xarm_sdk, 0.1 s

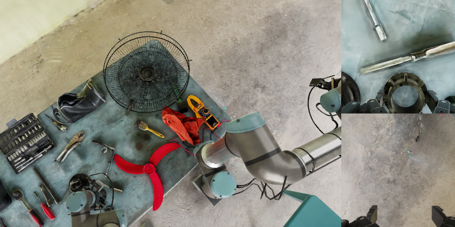R 42 -919 307, 25 -25 -93, 89 45 12, 88. L 351 240 22, 0 0 -100, -97 -26 0, 70. Camera 173 -110 1289, 22 -18 -96, -64 -77 0
right.set_servo_cartesian([42.3, -919.2, 306.9, 172.7, 19.6, 114.4])
right.set_gripper_position(850)
left.set_servo_cartesian([351.1, 239.9, 22.1, -179.8, 0.1, -75.1])
left.set_gripper_position(681)

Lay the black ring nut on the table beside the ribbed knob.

right.set_servo_cartesian([42.1, -919.2, 307.0, 172.7, 19.6, 114.4])
left.set_servo_cartesian([351.1, 239.9, 18.4, -179.8, 0.1, -75.3])
left.set_gripper_position(293)
